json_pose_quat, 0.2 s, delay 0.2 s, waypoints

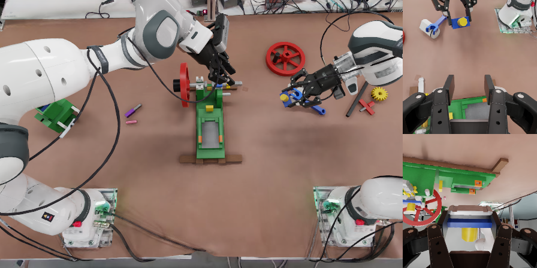R 364 -268 242, -21 78 -59, -97 -26 1, 57. L 383 -51 360, -22 -64 -74, -97 12 19, 43. Camera -47 30 1042, 33 2 -94, -1 -100 -3
{"right": {"position": [0.364, -0.268, 0.242], "rotation": [0.273, -0.706, 0.546, 0.361], "gripper": 0.057}, "left": {"position": [0.383, -0.051, 0.360], "rotation": [0.322, 0.640, -0.676, 0.168], "gripper": 0.043}}

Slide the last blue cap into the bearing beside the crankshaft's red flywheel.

{"right": {"position": [0.364, -0.207, 0.282], "rotation": [0.307, -0.610, 0.617, 0.391], "gripper": 0.016}, "left": {"rotation": [0.324, 0.641, -0.675, 0.168]}}
